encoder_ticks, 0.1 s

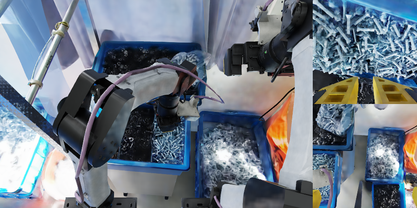R joints -13 76 98 -83 -5 -12, 272 -219 324, 48 -2 -88, 0 -100 2, 94. L joints -37 104 73 -61 -1 41, 254 -20 74, -2 3 -100, -98 -20 1, 16. Camera -87 9 710, 55 0 -83, 0 -100 0
1901,2916,3165,1099,1990,1910,94,1622,3236,2883,1353,2042,2513,16

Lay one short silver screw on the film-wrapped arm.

1901,2916,3165,1099,1990,1910,94,1603,3258,2890,1389,2042,2476,15
